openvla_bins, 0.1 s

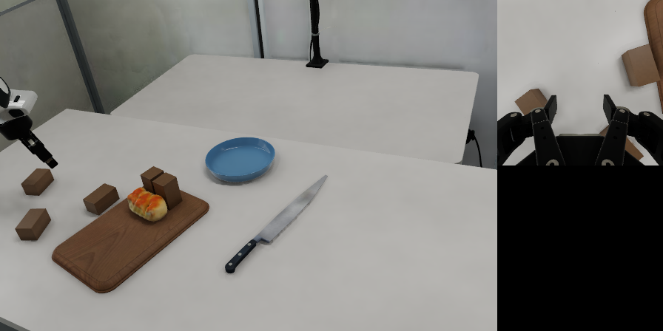R -527 -16 1233, 30 63 71, 65 41 -64, 64. Camera 738, -12 -82 -56

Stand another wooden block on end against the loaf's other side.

114 130 133 131 113 113 188
